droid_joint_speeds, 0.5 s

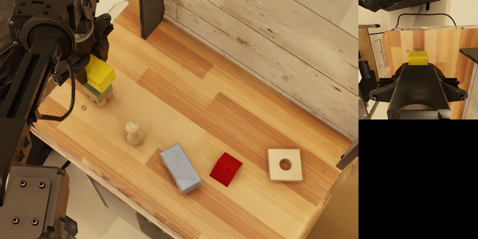R joints 32 7 21 2 63 -57, 254 164 103, -1 0 -100, 100 -4 -1, 29. Camera 74 -109 767, 27 19 -94, 59 -81 0

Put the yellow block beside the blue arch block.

[-0.12, -0.26, 0.29, 0.00, -0.04, -0.06, 1.00]
